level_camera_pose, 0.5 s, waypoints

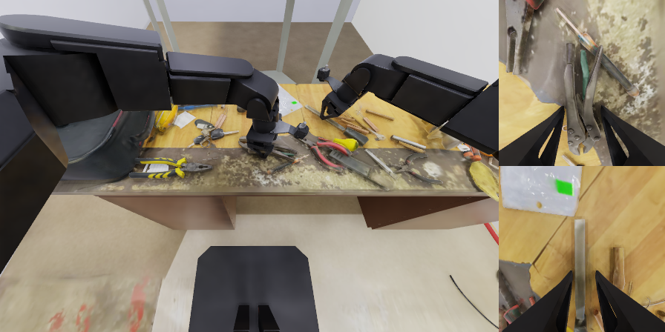R 261 400 433, -16 97 20, 76 -1 65, 34. L 52 402 294, 14 99 -5, -34 0 -94, 56. Base. Camera 418, 0 87 50, 100 0 0
R565600358484597520576499565034 L513601324514599495466500406056 B500500500

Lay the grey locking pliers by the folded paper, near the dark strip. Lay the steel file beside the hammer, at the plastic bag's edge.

R565600358484597520576500565000 L513601324514599495466500406016
